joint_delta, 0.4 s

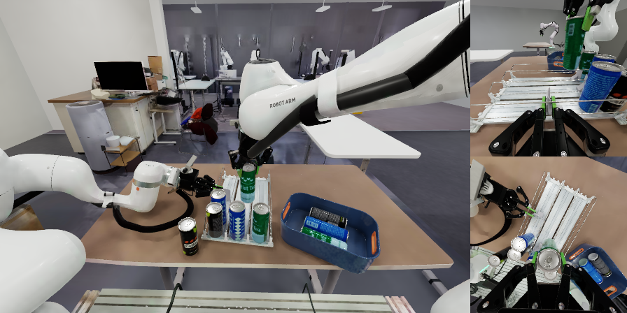R joints 20 -9 26 -122 -1 124 27, 396 -18 216, 19 7 -98, 32 -95 0, 54. L joints -117 -74 104 -130 -14 147 110, 490 95 65, -13 -97 -21, -99 13 1, 13. Camera -155 7 569, 88 3 -47, 3 -100 -1

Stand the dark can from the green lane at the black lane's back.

R506604527613436474561460 L500500500500500500500499
